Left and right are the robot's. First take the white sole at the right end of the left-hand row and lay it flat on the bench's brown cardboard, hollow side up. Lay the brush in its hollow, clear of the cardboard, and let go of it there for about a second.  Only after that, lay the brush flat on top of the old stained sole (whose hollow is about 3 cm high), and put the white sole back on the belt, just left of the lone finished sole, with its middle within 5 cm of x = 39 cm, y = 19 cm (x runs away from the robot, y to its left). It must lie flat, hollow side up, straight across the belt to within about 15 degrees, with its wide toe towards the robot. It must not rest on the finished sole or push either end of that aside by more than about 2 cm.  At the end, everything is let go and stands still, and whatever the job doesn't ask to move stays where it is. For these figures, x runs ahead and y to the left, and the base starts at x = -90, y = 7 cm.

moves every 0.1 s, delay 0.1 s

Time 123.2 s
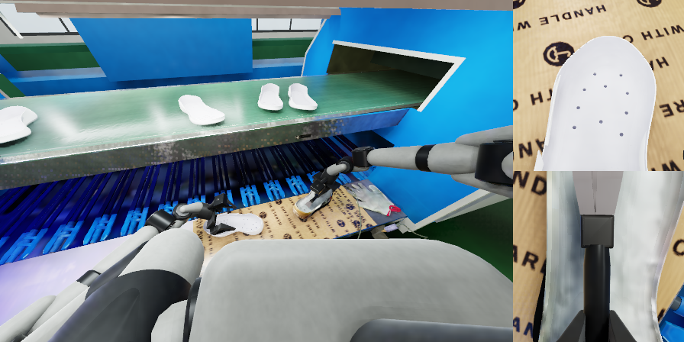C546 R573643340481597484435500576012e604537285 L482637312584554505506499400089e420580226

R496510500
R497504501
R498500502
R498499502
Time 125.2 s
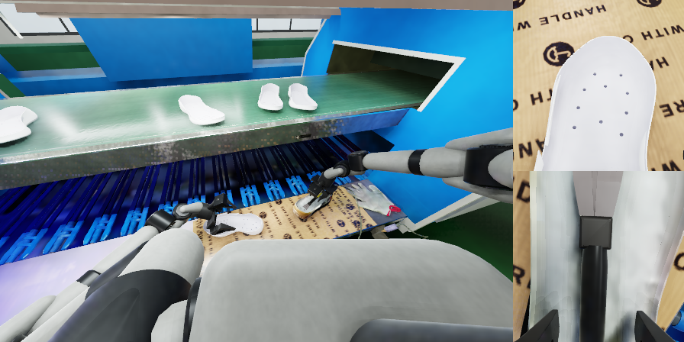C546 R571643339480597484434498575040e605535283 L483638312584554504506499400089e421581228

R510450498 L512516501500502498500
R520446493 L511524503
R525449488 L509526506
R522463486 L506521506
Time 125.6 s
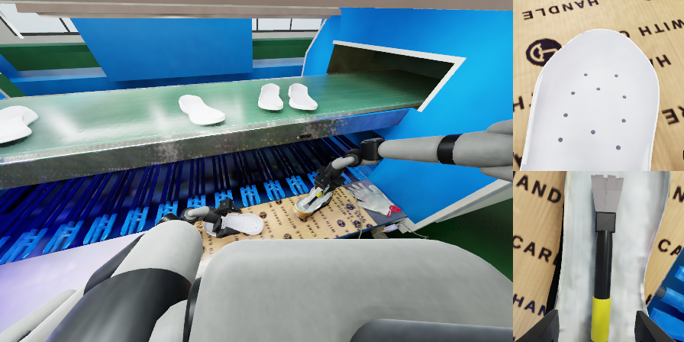C546 R576626337480597486434498575040e608526278 L488647312585553502504498400089e423584230

R516474490 L503516504
R507486494 L499507504
R501493496 L499501501
R499497497
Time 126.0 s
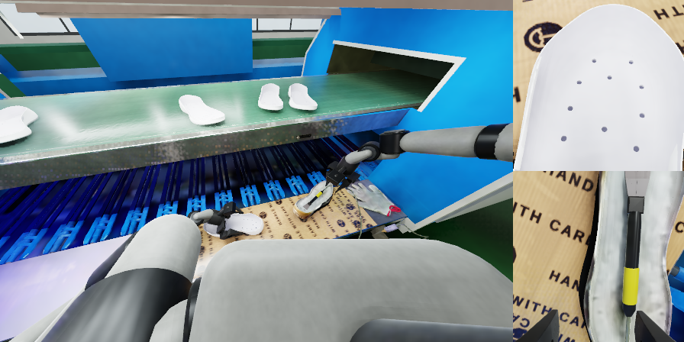C546 R580620335481597486435498576040e610521273 L489651313585553504505499400089e426587231

R499497497
R499497498
R499497498
R499497499
R500498499
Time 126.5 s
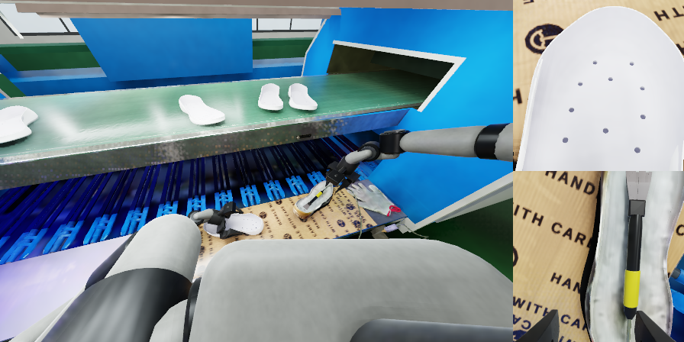C546 R580620335481597485435499576040e610521273 L489651313585552504505499400089e426587231

R500498499
hold
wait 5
L500499500501501500460
L500499500501500500460
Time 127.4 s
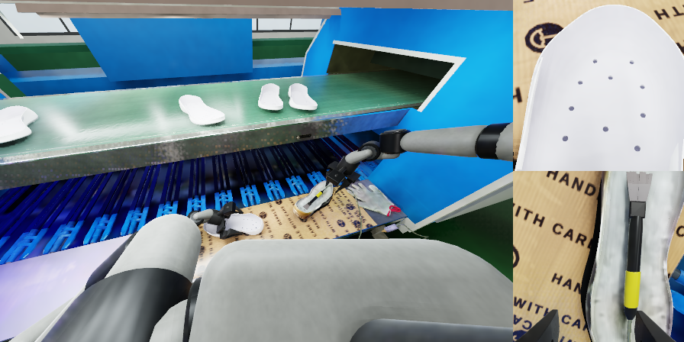C546 R580620335481597485435499576040e610521273 L489651313585552504504500400082e426587231

L500500500500500500460
L500499500500500500460
L500499500500500500460
L500500500500500500460
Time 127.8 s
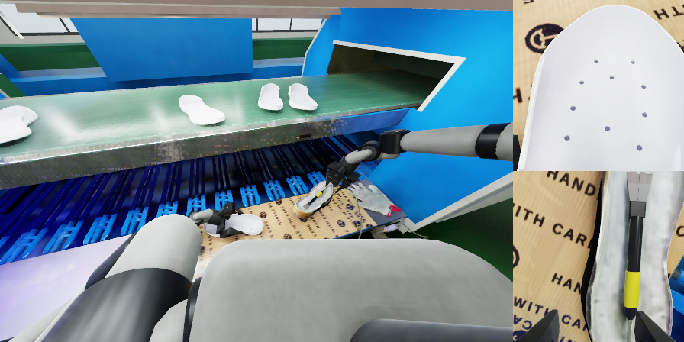C546 R580620335481597485435499576040e610521273 L489651313585552504504500400081e425587231

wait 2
L500490500
L500480500
L495460500
L491448499
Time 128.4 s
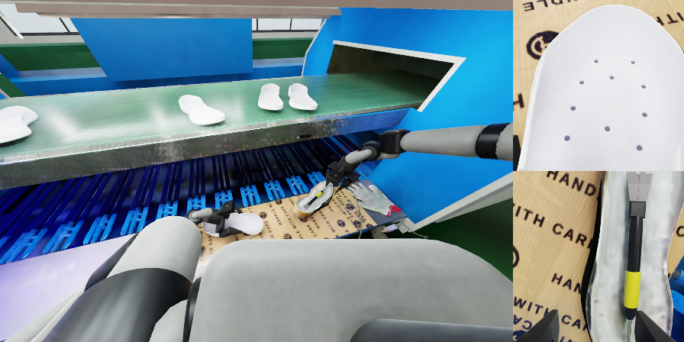C546 R580620335481597485435499576040e610521273 L487644313585552504505500400081e423583229

L480442497
L474443493499500500490
L471447488497500499490
L472447488497499498490
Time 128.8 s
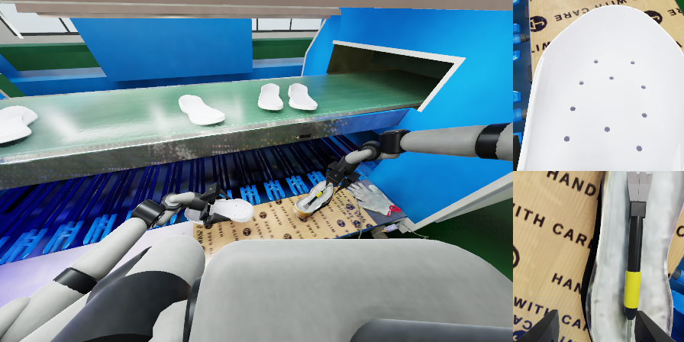C546 R580620335481597485435499576040e610521273 L474617313584554505506501400081e420577221

L468445491498496498490
L465443494500494498490e517512482
L464445493500492498490e516511486
L462446493500490498490
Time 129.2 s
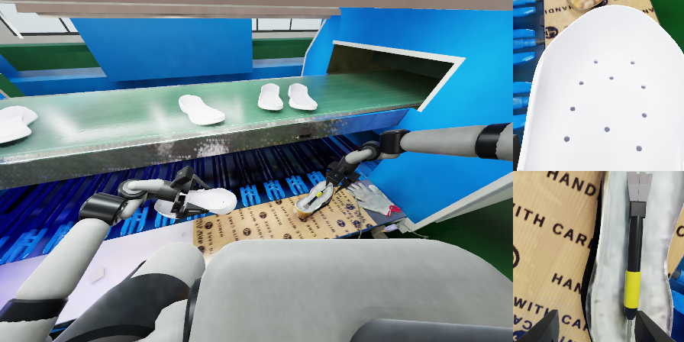C546 R580620335481597485435499576040e610521273 L459596310583554512515499401081e425579214

L459445494501488499490
L456447493501485498490
L455449492501483498490
L454450491501482498490
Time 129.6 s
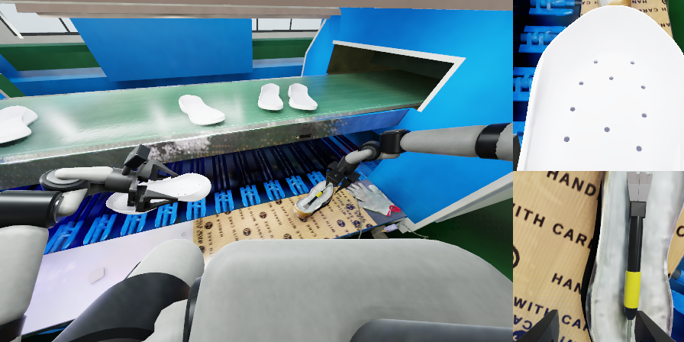C546 R580620335481597485435499576040e610521273 L440576308578553532537501407081e427579211

L454451491500481499490
L454453490499482499490
L458455493499482499490
L459456496499481499490
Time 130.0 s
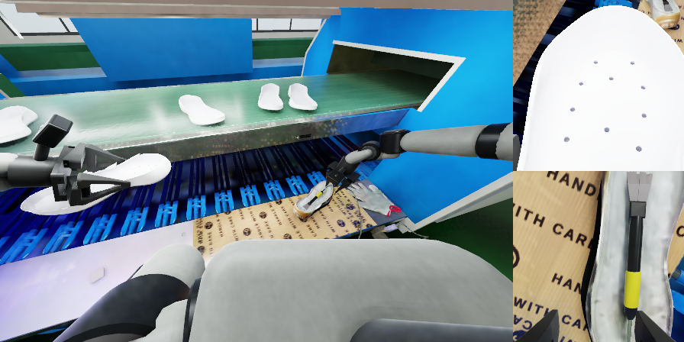C546 R580620335481597485435499576040e610521273 L422559304568553551560500420081e426574211

L468465511500481500490
L475473523500481500490
L487485545500479501490
L494489559500478501490
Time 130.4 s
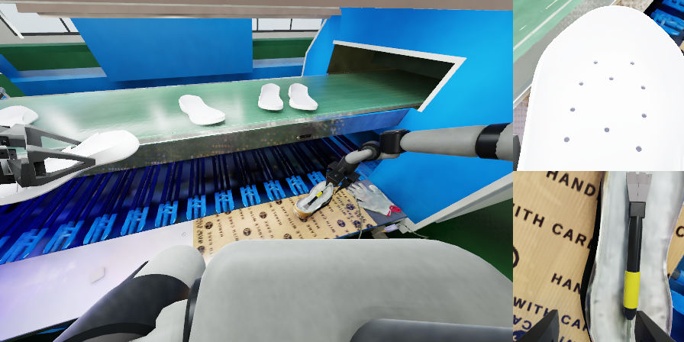C546 R580620335481597485435499576040e610521273 L409548312549552569581500442081e421569218

L504495567500479501490e483493547
L508495569500479501490e485493554
L508488569502478502490
L505485568503477502490
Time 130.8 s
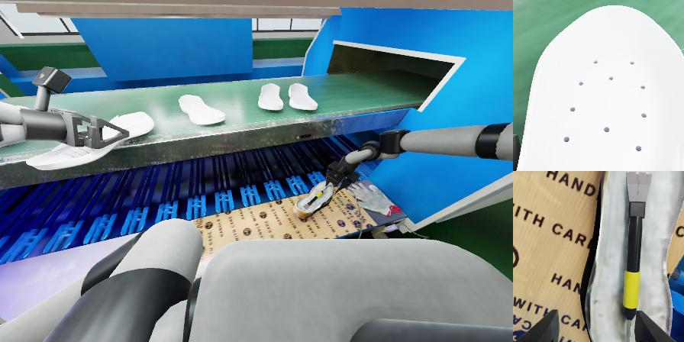C546 R580620335481597485435499576040e610521273 L409552343520556581597499476081e416567240

L505486567503478501490
L506483567504478501490
L505481563505479500490
L505482559504480499490e530497567
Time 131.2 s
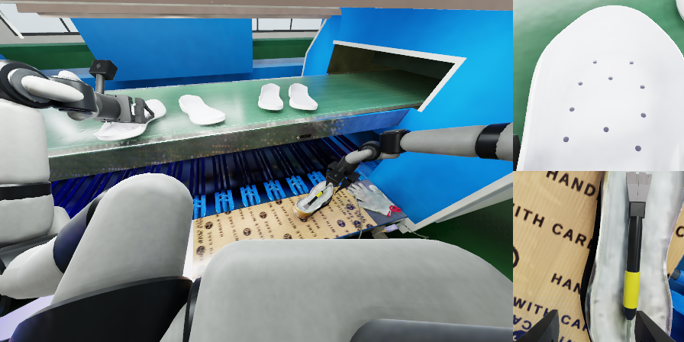C546 R580620335481597485435499576040e610521273 L410552367497555583600501503080e420566262

L503486544503485500490e532499554
L504488531503490500490
L504491514502496499490
L505496506
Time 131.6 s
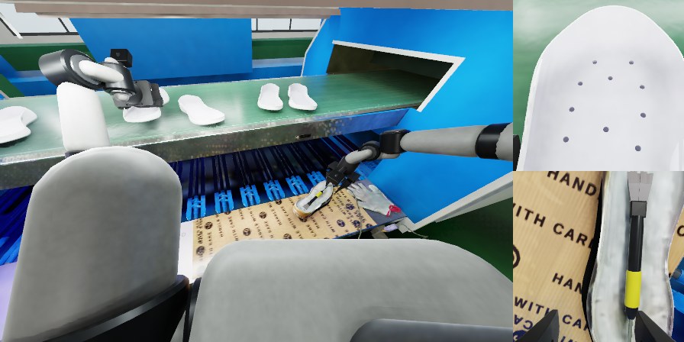C546 R580620335481597485435499576040e610521273 L411549380484552584598500519080e429567279

L500497500
L500497500
L500497500
L500497500
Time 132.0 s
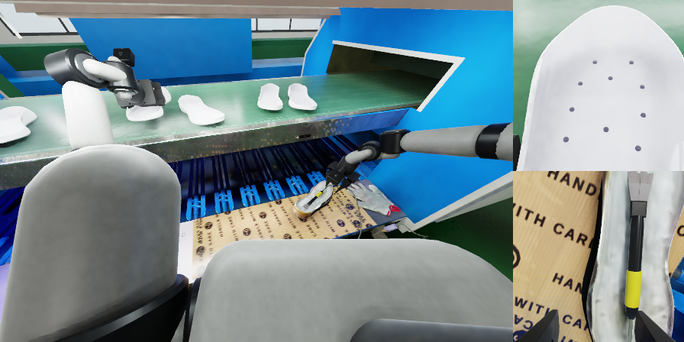C546 R580620335481597485435499576040e610521273 L411548380484553583598500519080e430567280

L500498500
hold
hold
hold
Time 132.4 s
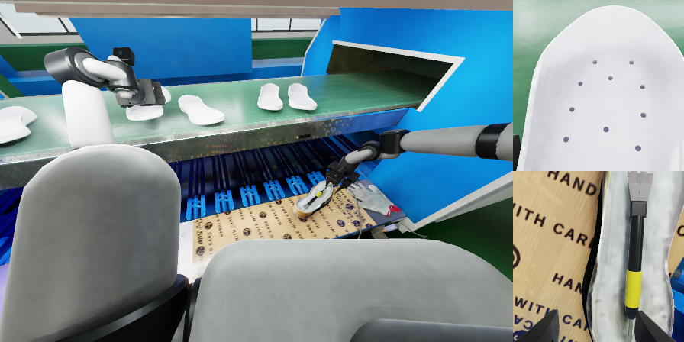C546 R580620335481597485435499576040e610521273 L410548380483553583598501519080e430567280

L501504499
L501509498
L501513498
L501513498e509515498
L502510499e511516500
L504511499
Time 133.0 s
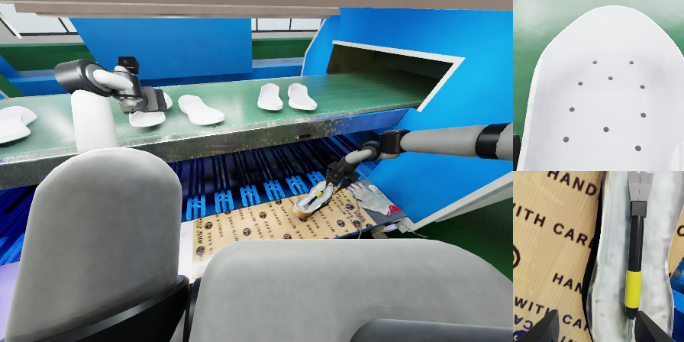C546 R580620335481597485435499576040e610521273 L411554379482554582598502520080e431570279

L502506499
L499501499
hold
hold
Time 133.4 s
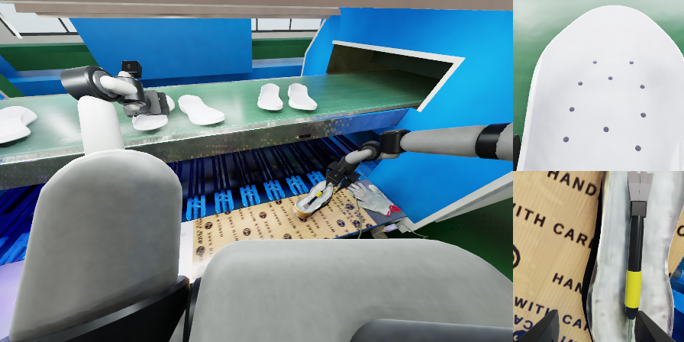C546 R580620335481597485435499576040e610521273 L411556379483553583598502519080e432573279

L499500499501500499514
L499500499501500499511
L500499499501500500511
L500499500
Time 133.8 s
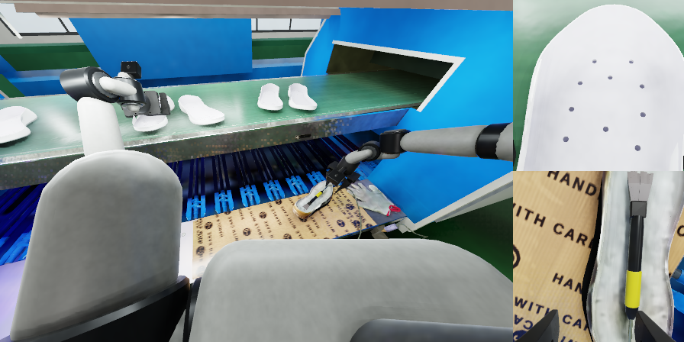C546 R580620335481597485435499576040e610521273 L411556379483553583598501520089e432573278

L501498500
L500497501
L500497500
L501491497502500500500
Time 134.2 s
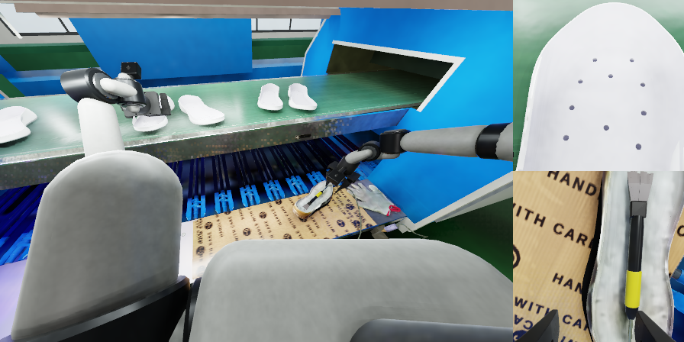C546 R580620335481597485435499576040e610521273 L411556379483553583598501519089e432573278

L502484494
L505476484505502500500
L508472476506504500500
L509475465507508500500e499511486
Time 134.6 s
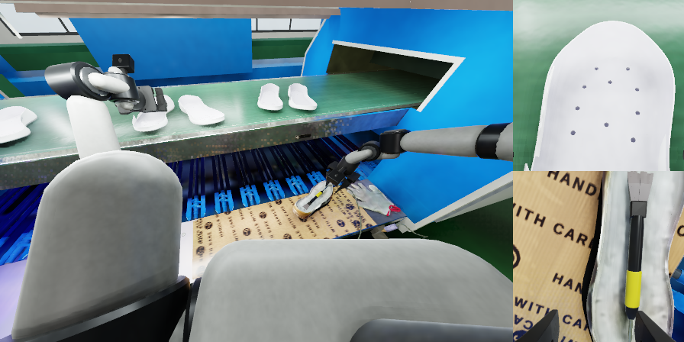C546 R580620335481597485435499576040e610521273 L413545371486545588599500516089e432575275

L513487461505511500500e494514476
L507495467503507501500
L508500478501506501500
L506500489500504500500
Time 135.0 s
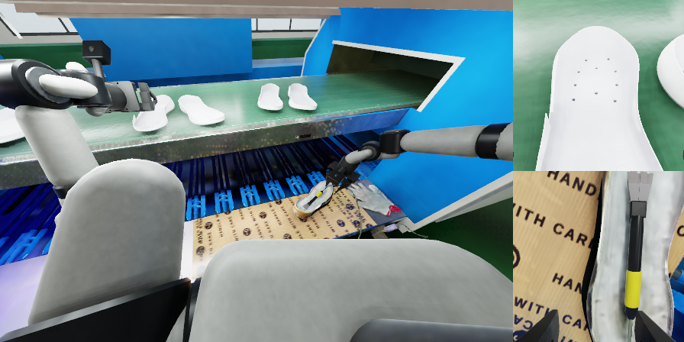C546 R580620335481597485435499576040e610521273 L415542360493540592600499508089e431578270

L503501496
L503501500
L504501500
L504501500
L503501500
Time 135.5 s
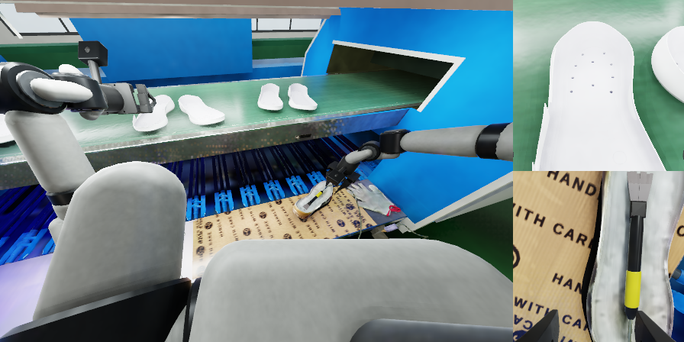C546 R580620335481597485435499576040e610521273 L415542359494540592600499507089e430579269

L502500500
hold
hold
hold
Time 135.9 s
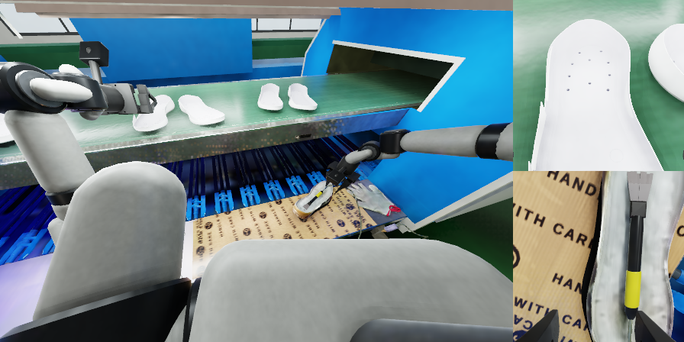C546 R580620335481597485435499576040e610521273 L415542359494540592600499506089e430579269

hold
hold
hold
hold
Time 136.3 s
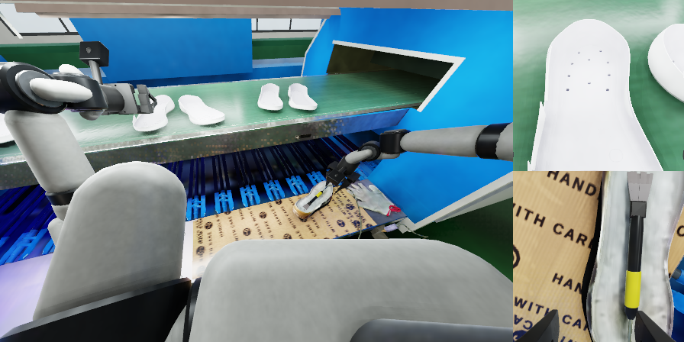C546 R580620335481597485435499576040e610521273 L415542359494540591600499506089e430579269

hold
hold
hold
hold
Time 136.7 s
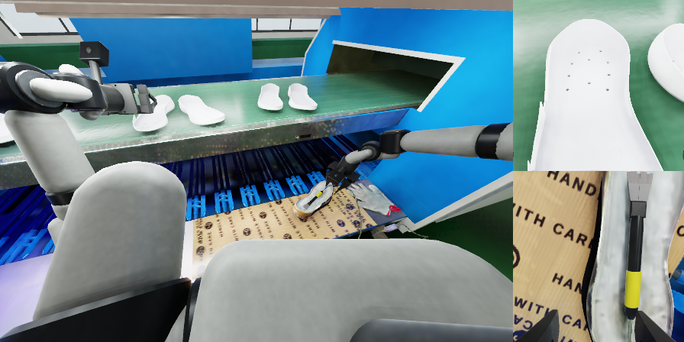C546 R580620335481597485435499576040e610521273 L415542359494540591600499506089e430579269

hold
hold
hold
hold
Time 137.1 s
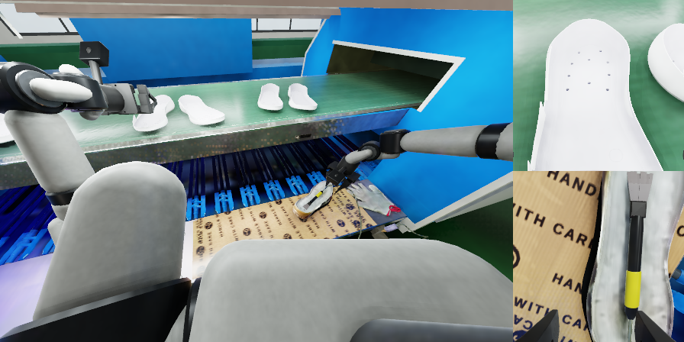C546 R580620335481597485435499576040e610521273 L415542359494540591600499506089e430579269

done
